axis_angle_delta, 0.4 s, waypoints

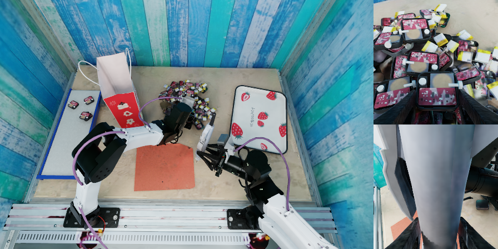R 205 -100 193, 47 88 -10, 85 -48 -23, 32. L 437 -48 68, 78 -30 -55, -37 -93 -2, 40. Camera -45 -38 839, 47 -1 -88, 1 -100 2

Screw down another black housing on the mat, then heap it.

right position: 0.0 0.0 0.0; rotation: 0.44 0.84 0.33 0.6; gripper: 0.0
left position: 0.4 -0.2 1.0; rotation: -0.65 -0.70 0.29 2.7; gripper: 6.2
